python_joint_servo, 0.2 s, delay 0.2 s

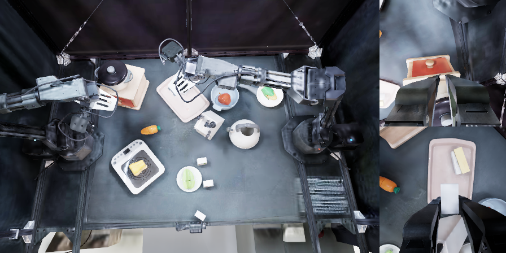R joints -13 18 -21 -16 73 37, 163 34 218, 33 25 -91, 67 -74 4, 20. L joints 14 -35 39 17 90 120, 110 328 198, 27 14 -95, 27 94 21, 6. Camera -275 18 974, 34 -1 -94, -3 -100 0
right.servo_j([-0.221, 0.322, -0.375, -0.284, 1.275, 0.652])
right.gripper.move(0.020)
left.servo_j([0.239, -0.604, 0.674, 0.305, 1.568, 2.089])
left.gripper.move(0.006)

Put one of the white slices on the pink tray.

right.servo_j([-0.295, 0.376, -0.271, -0.234, 1.046, 0.527])
right.gripper.move(0.000)
